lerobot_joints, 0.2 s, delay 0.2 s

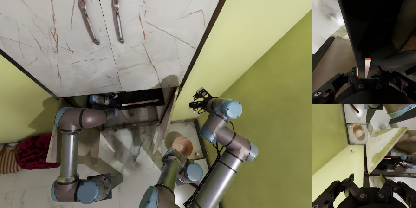R joints 46 -126 110 -95 -70 -41, 380 -366 613, 49 1 -87, -2 100 0, 87. L joints 79 -24 88 -170 -139 71, 673 109 33, 2 -78 -63, 100 3 0, 74. Camera 75 6 1399, 38 -14 -92, -16 -98 9
{"right_j1.pos": 45.7, "right_j2.pos": -126.1, "right_j3.pos": 110.3, "right_j4.pos": -95.5, "right_j5.pos": -70.0, "right_j6.pos": -41.0, "right_grip.pos": 100, "left_j1.pos": 78.7, "left_j2.pos": -23.7, "left_j3.pos": 88.3, "left_j4.pos": -169.7, "left_j5.pos": -138.8, "left_j6.pos": 70.7, "left_grip.pos": 84}

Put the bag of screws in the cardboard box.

{"right_j1.pos": 45.7, "right_j2.pos": -126.1, "right_j3.pos": 110.3, "right_j4.pos": -95.5, "right_j5.pos": -70.0, "right_j6.pos": -41.0, "right_grip.pos": 100, "left_j1.pos": 78.7, "left_j2.pos": -26.4, "left_j3.pos": 89.9, "left_j4.pos": -168.6, "left_j5.pos": -138.8, "left_j6.pos": 70.7, "left_grip.pos": 100}
